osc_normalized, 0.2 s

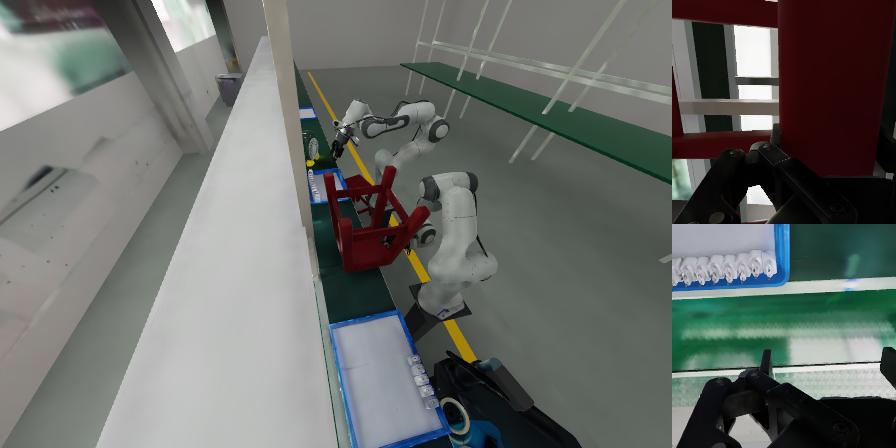R 346 -441 388, 47 2 -88, 1 100 3, 88. L 165 35 64, 100 -4 6, 6 0 -100, 72. Camera 562 686 1021, -14 -67 -73, -98 21 0

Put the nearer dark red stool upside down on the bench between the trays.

[0.000, 0.000, 0.000, 0.000, 0.000, 0.000, -1.00, 0.002, -0.001, -0.047, 0.000, 0.000, 0.000, 0.27]
